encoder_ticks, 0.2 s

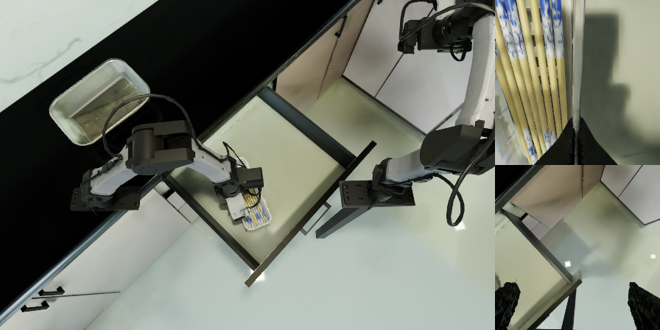R joints -13 78 99 -85 -7 -11, 277 -440 313, 45 2 -90, 0 -100 -3, 94. L joints -84 137 71 -23 -1 75, 41 33 -136, 1 -1 -100, -36 93 -1, 4. Camera -242 -26 894, 36 1 -93, -2 -100 -1
1900,2936,3173,1082,1970,1918,94,1094,3612,2857,1791,2039,2896,4

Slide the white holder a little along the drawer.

1900,2936,3173,1082,1970,1918,94,1104,3607,2849,1776,2037,2937,0
